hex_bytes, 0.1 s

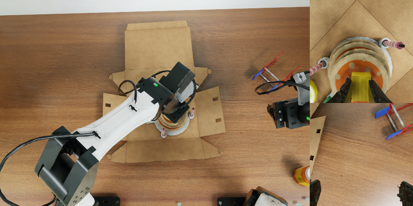R 331 665 247, -15 85 51, 97 4 23, 82. L 37 766 284, 23 95 23, 71 0 -70, 19. Camera 867, -3 93 36, 100 3 0

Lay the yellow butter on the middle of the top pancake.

78982D7E87E77B284D21980080080080C80B81C9CF
